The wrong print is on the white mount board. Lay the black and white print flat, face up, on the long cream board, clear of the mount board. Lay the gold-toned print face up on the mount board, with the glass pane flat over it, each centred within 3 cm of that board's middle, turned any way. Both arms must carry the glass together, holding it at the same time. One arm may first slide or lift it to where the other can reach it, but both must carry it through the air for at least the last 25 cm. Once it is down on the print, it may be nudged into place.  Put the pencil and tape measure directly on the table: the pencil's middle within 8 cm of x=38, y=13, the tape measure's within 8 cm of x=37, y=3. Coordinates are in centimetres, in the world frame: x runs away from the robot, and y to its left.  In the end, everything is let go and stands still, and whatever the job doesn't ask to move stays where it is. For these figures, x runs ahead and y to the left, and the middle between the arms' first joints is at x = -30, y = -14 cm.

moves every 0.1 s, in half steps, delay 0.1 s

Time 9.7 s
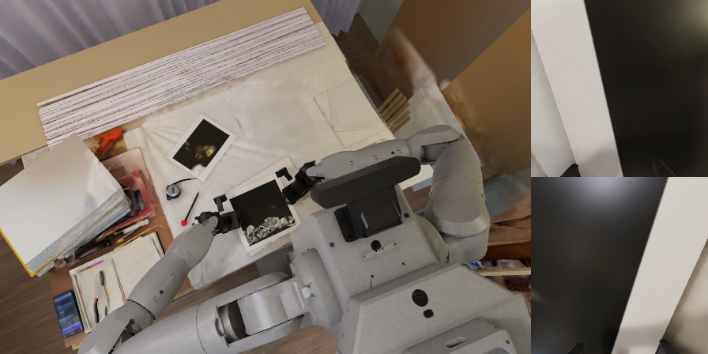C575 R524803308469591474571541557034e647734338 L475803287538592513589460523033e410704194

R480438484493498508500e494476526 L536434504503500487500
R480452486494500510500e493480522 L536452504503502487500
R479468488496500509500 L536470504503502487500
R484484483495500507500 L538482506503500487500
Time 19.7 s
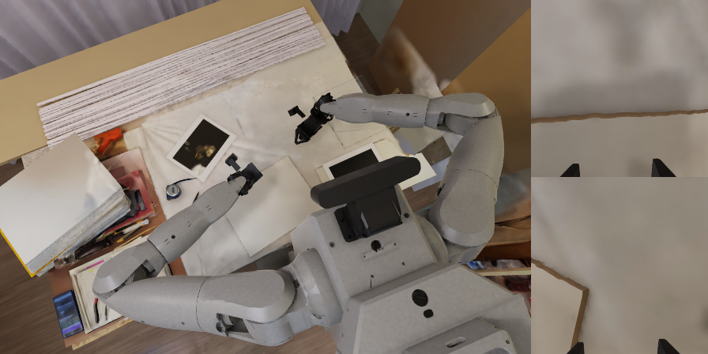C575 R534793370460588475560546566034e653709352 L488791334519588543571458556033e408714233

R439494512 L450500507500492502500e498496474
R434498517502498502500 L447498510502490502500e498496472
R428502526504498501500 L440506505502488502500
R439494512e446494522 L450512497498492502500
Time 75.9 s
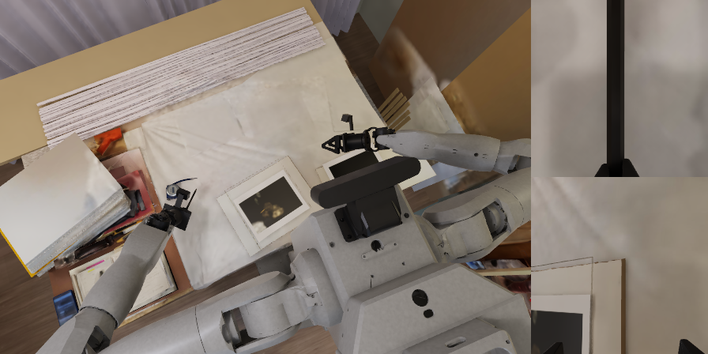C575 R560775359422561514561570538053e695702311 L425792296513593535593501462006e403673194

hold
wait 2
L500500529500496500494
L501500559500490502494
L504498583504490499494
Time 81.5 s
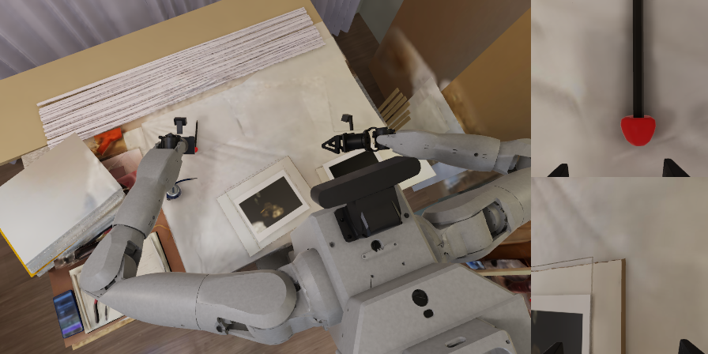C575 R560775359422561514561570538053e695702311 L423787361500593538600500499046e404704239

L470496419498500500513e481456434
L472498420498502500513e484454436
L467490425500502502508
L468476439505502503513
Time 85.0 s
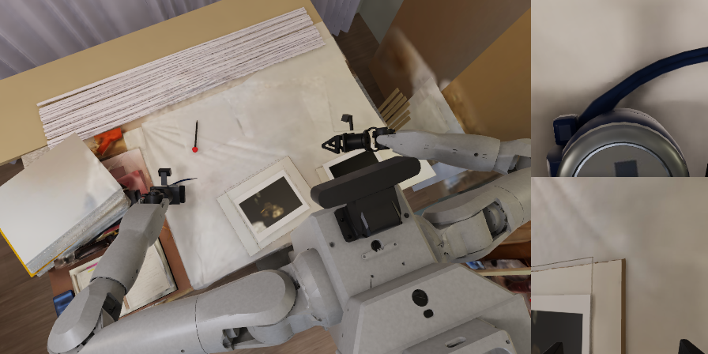C575 R560775359422561514561570538053e695702311 L409803318500593538600500501068e402690208

L503502503500500500460
L502500502500500500460
L500500502500500500460
L500500502500500500460
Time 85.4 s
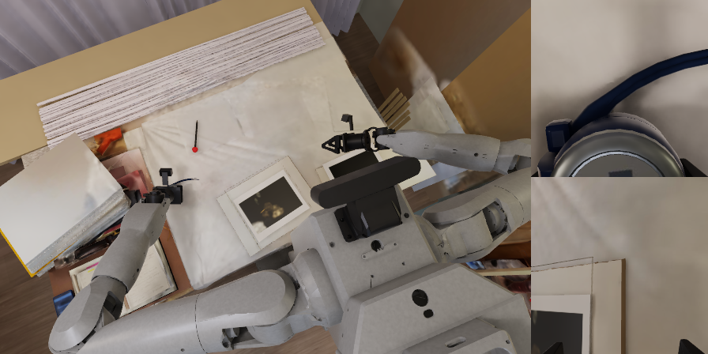C575 R560775359422561514561570538053e695702311 L409803318500593538600500501056e402690209

L500472502
L500446502
L500428500
L490414512
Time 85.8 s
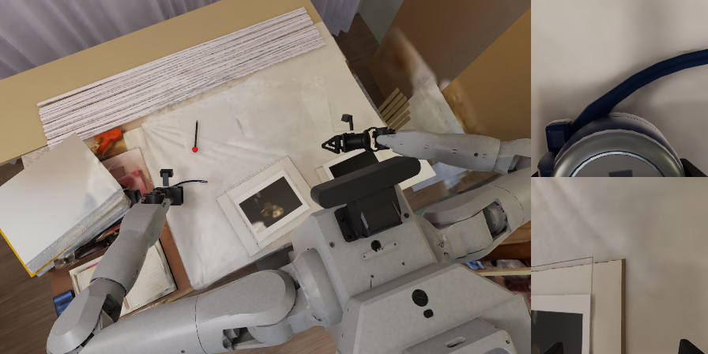C575 R560775359422561514561570538053e695702311 L411800316501594535600499500056e402688207

L490442512
L495476507
L498494502
L502498502
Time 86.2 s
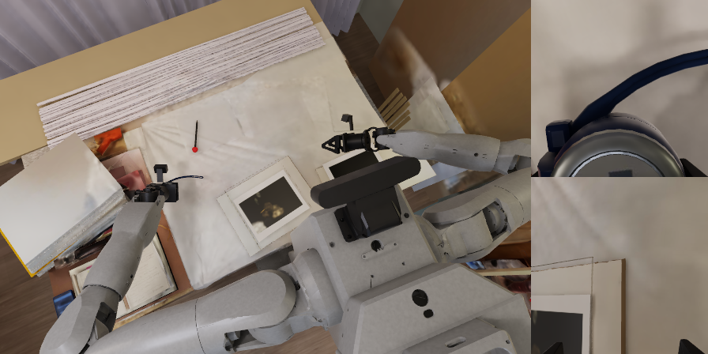C575 R560775359422561514561570538053e695702311 L409791317499593537600500501056e402685204

L501496504
L501496504
L501496504
L501496504
L501496504
L503496503
L503496503
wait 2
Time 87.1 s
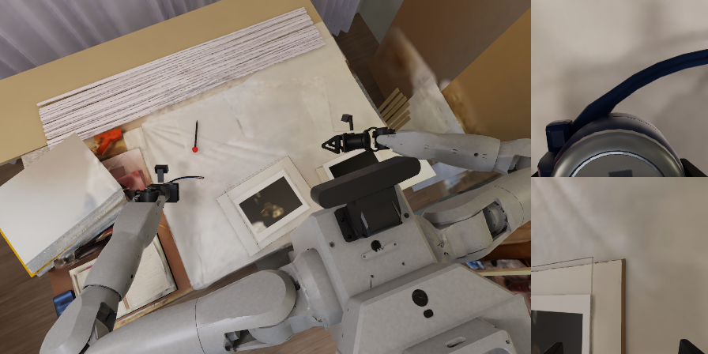C575 R560775359422561514561570538053e695702311 L409791317500593537600500501056e402685204

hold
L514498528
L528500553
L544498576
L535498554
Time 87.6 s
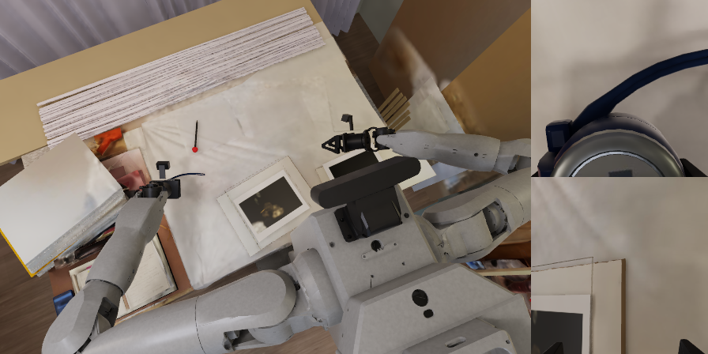C575 R560775359422561514561570538053e695702311 L411790322498593536600501502056e401687208

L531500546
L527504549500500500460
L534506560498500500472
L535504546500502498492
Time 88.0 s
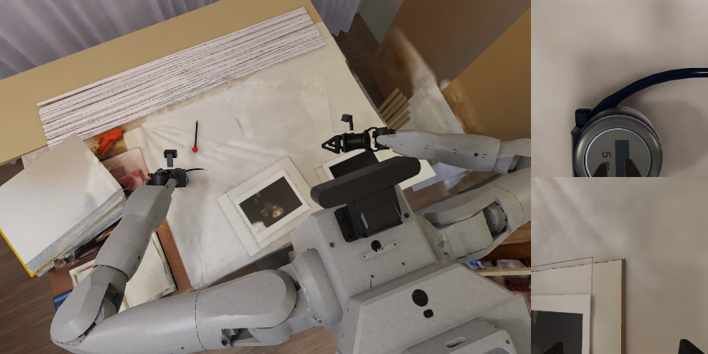C575 R560775359422561514561570538053e695702311 L417790333499593537600501502004e401692215

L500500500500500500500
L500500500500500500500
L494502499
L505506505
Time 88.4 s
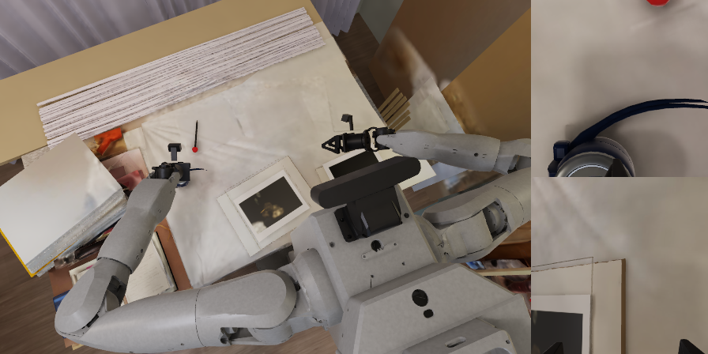C575 R560775359422561514561570538053e695702311 L420789337499592538600501501000e401694219

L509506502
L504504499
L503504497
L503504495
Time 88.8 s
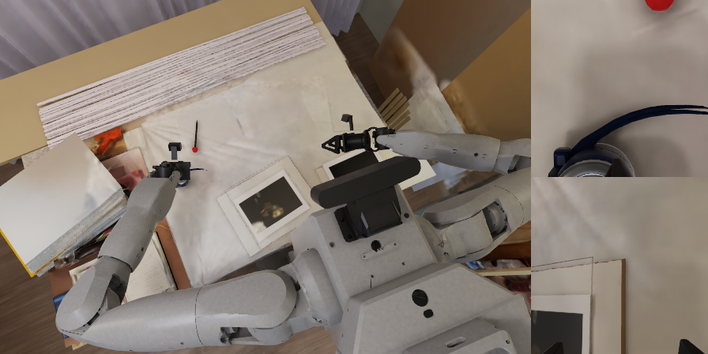C575 R560775359422561514561570538053e695702311 L420789338499592538600500501000e401694220

L497506478500502500530
L493508461498502500530
L492508465498500500523
L485508462498500500535
L492510465500500498531
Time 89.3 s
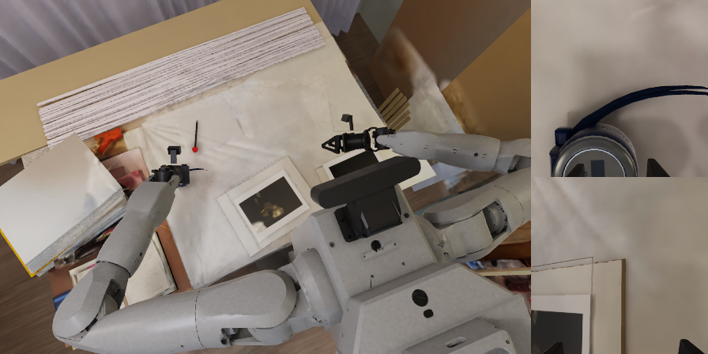C575 R560775359422561514561570538053e695702311 L419788334499592538600501500035e401692217

L496510464498502498518
L493508471
L495506477498500500531
L498506480500500500531
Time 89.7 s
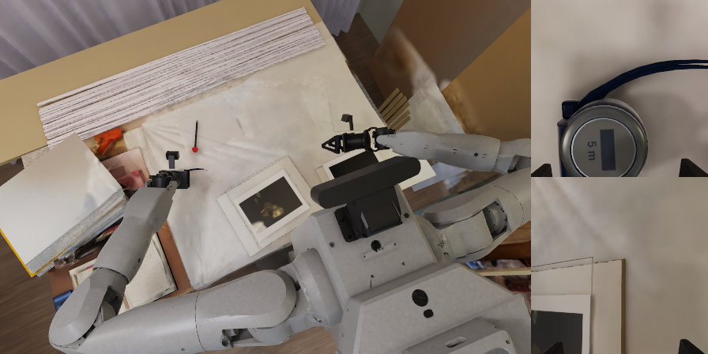C575 R560775359422561514561570538053e695702311 L418789329500592538600500500071e401690213

L497508478500500500518
L495508477
L497508476
L497508476
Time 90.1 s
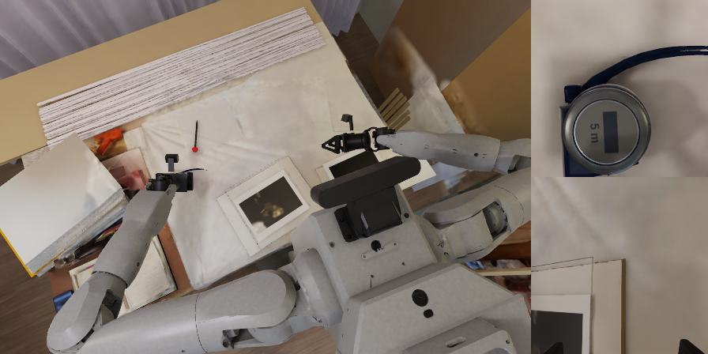C575 R560775359422561514561570538053e695702311 L418789327500592538600500500088e401689211

L498508482
L497506488
L499506494
L501504494
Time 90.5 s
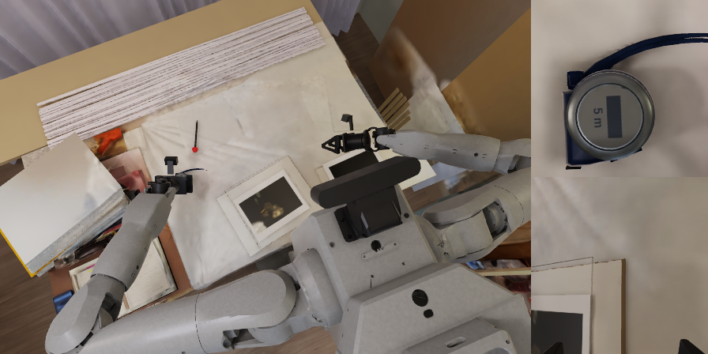C575 R560775359422561514561570538053e695702311 L418790325500592538600500500088e401688210

L501504494
L501506494
L499506494
L499506494
L499506494
L499506494
L499506494
L499506494
L499504496
L499502496
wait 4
L498518509
L496534517500496500500
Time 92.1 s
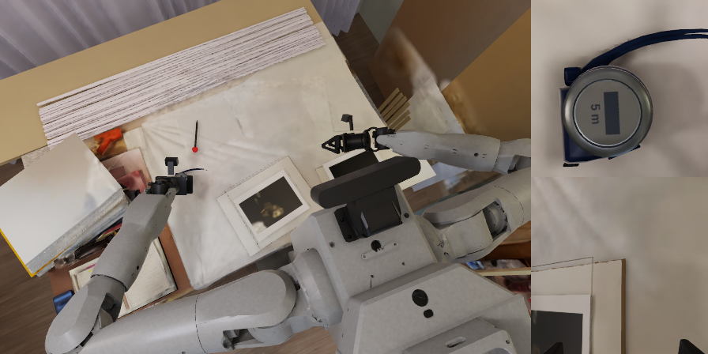C575 R560775359422561514561570538053e695702311 L417790324500592538600500500088e401689210

L495544522
L505542523500496498500
L504536520
L502534516
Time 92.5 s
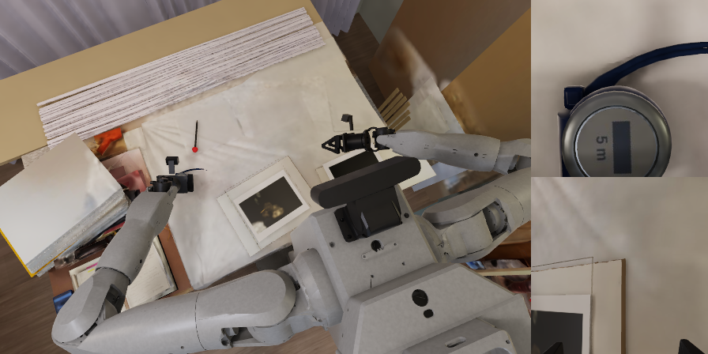C575 R560775359422561514561570538053e695702311 L416797328500592538600500502088e401693214

L501534514498500500494
L503534516498500500494
L505520511500500500460
L506508507500502500460
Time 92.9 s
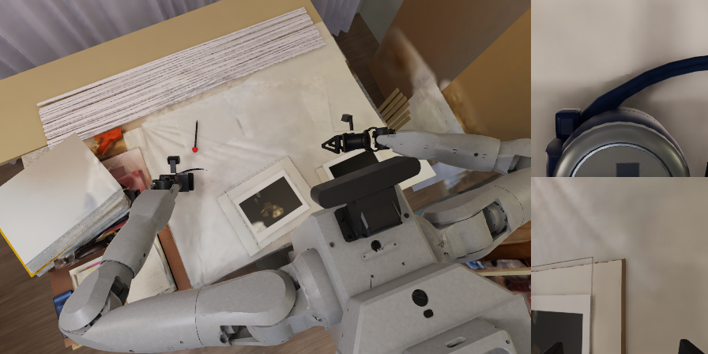C575 R560775359422561514561570538053e695702311 L416803330499593537600500503075e402696218

L502500502500500500460
L500500502500500500460
L500500502500500500460
L500500502500500500460
